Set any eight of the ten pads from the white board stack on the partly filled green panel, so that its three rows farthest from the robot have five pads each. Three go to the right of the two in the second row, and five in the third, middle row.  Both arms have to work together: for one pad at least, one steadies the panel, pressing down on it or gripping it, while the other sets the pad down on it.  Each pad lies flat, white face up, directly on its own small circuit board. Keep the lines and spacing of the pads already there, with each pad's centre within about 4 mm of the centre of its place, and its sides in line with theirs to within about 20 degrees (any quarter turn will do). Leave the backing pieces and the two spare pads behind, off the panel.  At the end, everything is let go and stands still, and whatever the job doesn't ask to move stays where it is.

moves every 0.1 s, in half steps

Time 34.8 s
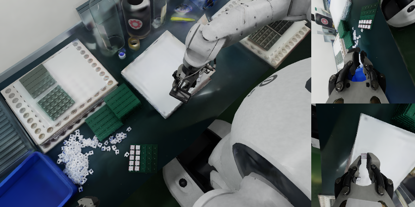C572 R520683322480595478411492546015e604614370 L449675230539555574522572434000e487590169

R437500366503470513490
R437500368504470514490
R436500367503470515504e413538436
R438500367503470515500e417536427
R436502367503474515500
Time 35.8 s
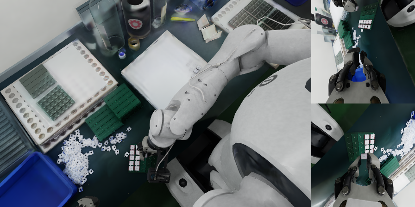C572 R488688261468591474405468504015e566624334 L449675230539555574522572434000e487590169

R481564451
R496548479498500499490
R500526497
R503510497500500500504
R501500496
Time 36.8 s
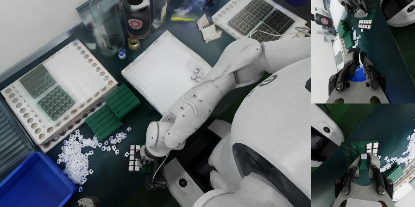C572 R486699255469591473405469503015e564628324 L449675230539555574522572434000e487590169

hold
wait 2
R500504484
R499506466
R501510467500500500490
R501514477
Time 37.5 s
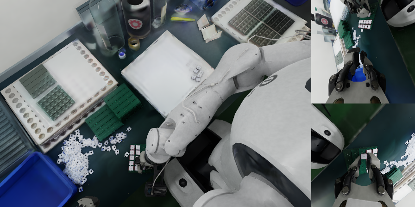C572 R486699250469591473405468504015e564628321 L449675230539555574522572434000e487590169

R501518493501500498504
R503516497
R502514501e509514489
R502512501e510516490
R501506498
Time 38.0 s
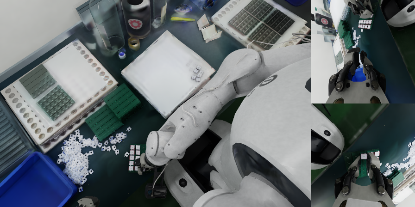C572 R486702248469591473405469503015e564630318 L449675230539555574522572434000e487590169

R500504503500502500490
R499504504
R500502503500500500504
R500502503
hold
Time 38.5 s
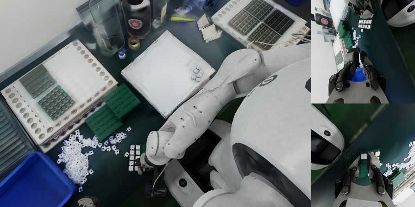C572 R486702249469591473405469503015e565631318 L449675230539555574522572434000e487590169

hold
hold
R500500500500500500514
R500500500500500500505
R500486503
R500470503
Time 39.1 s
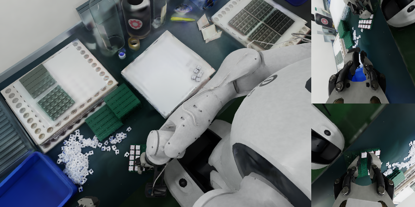C572 R486701249469591474405469504020e565630320 L449675230539555574522572434000e487590169

R512440520
R525418542500502500500
R541426580500508497500
R553440600498512493500
R561462618499516492500
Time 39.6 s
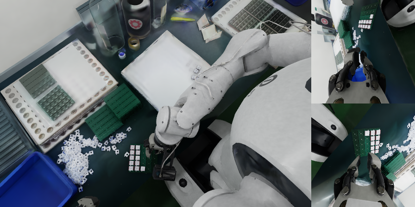C572 R496686267472593476404473510020e573630337 L449675230539555574522572434000e487590169

R563472619499518492500
R567484620499522489500
R566488621497524487500
R566494621499526486500
R566496624499526486500
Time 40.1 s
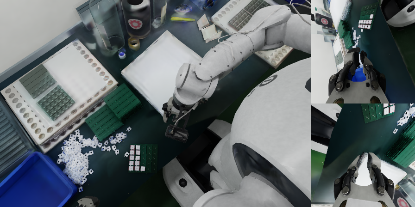C572 R514684297479595479406485530020e592628357 L449675230539555574522572434000e487590169

R568496623499526486500e581456571
R566498624500526487500e580446566
R568498625502522488500
R570500622500522487500
R568498623499518489500
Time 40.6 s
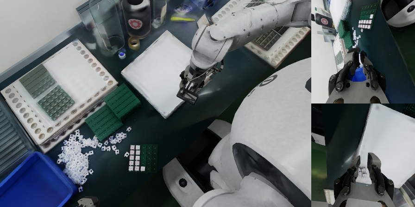C572 R531684328486597482413497549020e614618370 L449675230539555574522572434000e487590169

R566498621499516492500
R561500615501512496500
R556504605503506497500e568460512
R537508572e541468507
R524512546
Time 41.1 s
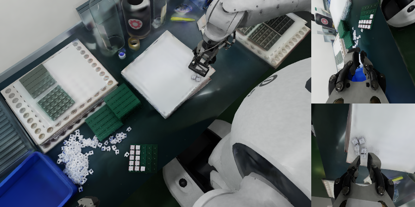C572 R544685352488598483416499554020e629610374 L449675230539555574522572434000e487590169

R511510514
R506506505
R503504497
R503502497
R503502497
R503502497
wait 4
R502512501
R504524501
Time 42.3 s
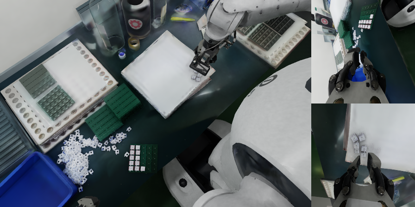C572 R545687354488598483416499554020e631610373 L449675230539555574522572434000e487590169

R504524501
R503518500
R499508502
hold
hold
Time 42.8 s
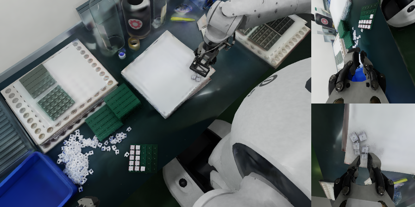C572 R546690354489598483416500554020e631611373 L449675230539555574522572434000e487590169

hold
R498500499499500502489
R498500499499502502489
R497486497500502500493
R494470492500500500495
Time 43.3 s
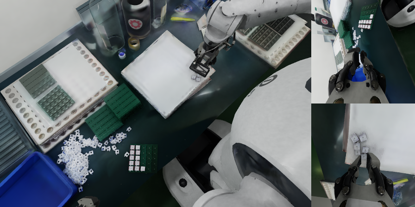C572 R546688353489598482416500555015e629612373 L449675230539555574522572434000e487590169

R467464452500498503495
R443468415502496504495e437498508
R428480379501486506504e412512500
R424492375504480508500
R421498369501476511500
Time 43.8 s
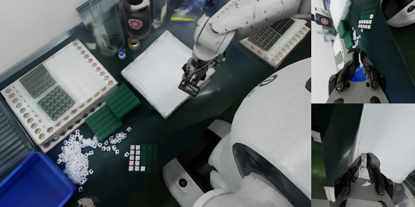C572 R530683330485598484412495548015e612614372 L449675230539555574522572434000e487590169

R426500367501474511500
R425502371503474513500
R424500368504472514500
R424500368504472514500
R424500368504472514500
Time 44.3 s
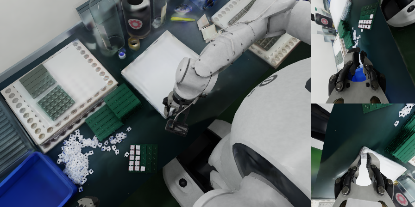C572 R510683297478596483405482525015e586620359 L449675230539555574522572434000e487590169

R425504371503472513500
R426504370503474513500
R426516372502480510500
R427526371501482508500
R440552394502488504500
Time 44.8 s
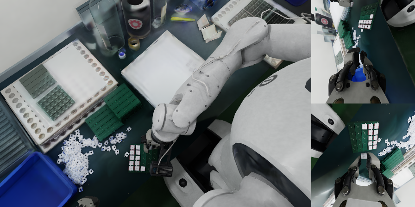C572 R491687266472594480404472506015e566622336 L449675230539555574522572434000e487590169

R450570413502492501500
R473568454
R492552481e503524461
R498528499e510520485
R502508494
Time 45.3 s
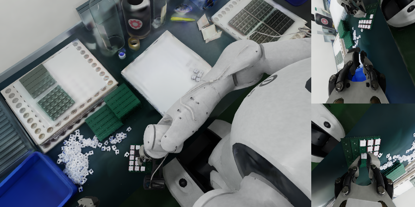C572 R486699257473594481404473503015e562626322 L449675230539555574522572434000e487590169

R499496494
hold
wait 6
R499504494
R497506487
R499510486
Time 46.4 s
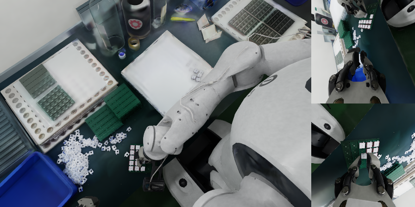C572 R486699255472594480404472504015e562626321 L449675230539555574522572434000e487590169

R500512490
R503514497
R501514498
R501514498e508512491
R501512498e508514491
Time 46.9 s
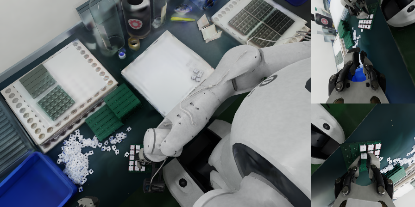C572 R486702254472594480404472503015e563627319 L449675230539555574522572434000e487590169

R503506497
hold
hold
hold
hold
R499502502500500500514
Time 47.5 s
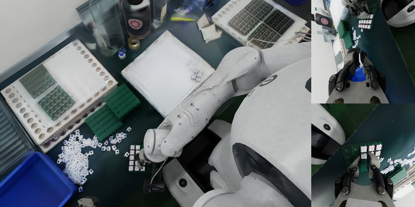C572 R486703254472594480404472503016e563628319 L449675230539555574522572434000e487590169

R499500502500500500505
R502484501
R502468501
R512436523499502502500
R524414546498506499500
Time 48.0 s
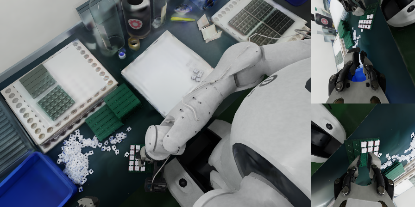C572 R489694257473594481404474505020e565628324 L449675230539555574522572434000e487590169

R542422584497512497500
R556440605495518496500
R566466624496524492500
R569476624496528492500
R571488625496532489500
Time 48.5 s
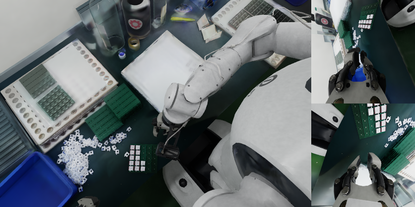C572 R504684285476596482405481525020e580628348 L449675230539555574522572434000e487590169

R571494625495534488500e583474591
R571498625495534488500e584462587
R571498631497532487500
R574500628497532487500
R571498628496532489500
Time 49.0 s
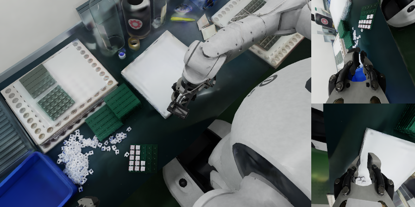C572 R523684317483597484415494553020e603622366 L449675230539555574522572434000e487590169

R574498628498528490500e601452547
R574498628498524490500e598446539
R569500621499514494500
R562502610500510497500
R543506577501506498500
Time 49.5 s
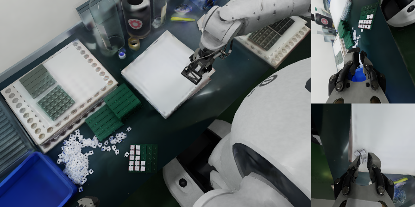C572 R540684345486598484423500564020e625613373 L449675230539555574522572434000e487590169

R525508549
R510506519
R504504508
hold
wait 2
R500510500
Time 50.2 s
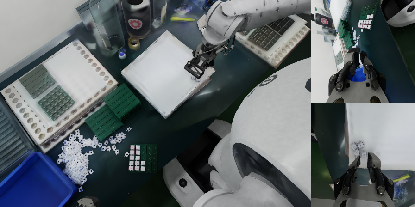C572 R542685350486598485424499565020e629612373 L449675230539555574522572434000e487590169

R500522500
R501524498
R501520496
R501510496
R503506497
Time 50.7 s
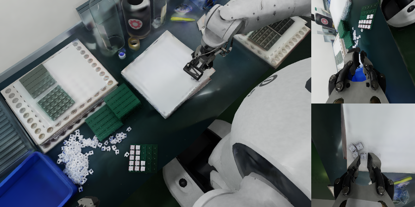C572 R542689350486598485424499565020e628613373 L449675230539555574522572434000e487590169

R501502498
hold
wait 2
R501502498500502500489
R500500497500502500489
R496486492500500500494
